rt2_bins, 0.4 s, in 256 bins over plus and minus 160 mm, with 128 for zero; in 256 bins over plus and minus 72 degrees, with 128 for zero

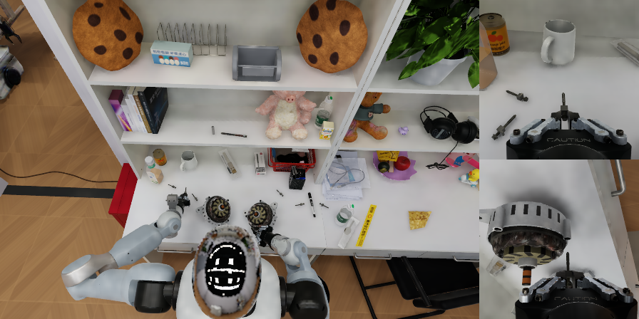R 340 -76 107, 54 48 -69, -84 39 -38, 10. L 529 277 55, 78 -1 -62, 4 -100 7, 10. Camera -143 -26 1368, 57 2 -82, 5 -100 1

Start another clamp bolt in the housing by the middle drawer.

0 131 126 138 128 128 129 255 141 95 142 115 135 103 255
